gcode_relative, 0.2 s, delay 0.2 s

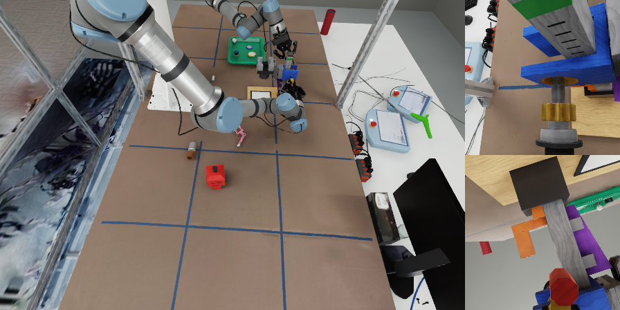R 672 -36 171, -3 100 0, -96 -3 28, 24. L 667 125 196, 47 -24 -85, -88 -3 -48, 27. Camera 410 -1103 1005, -3 57 -82, 100 6 1

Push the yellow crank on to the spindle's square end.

T1 G91 G1 X-0.1 Y-1.3 Z-1.0 A0.0 B-0.1 C0.1 S0.0
T2 G91 G1 X0.0 Y0.0 Z0.0 A0.0 B0.0 C0.0 S0.0
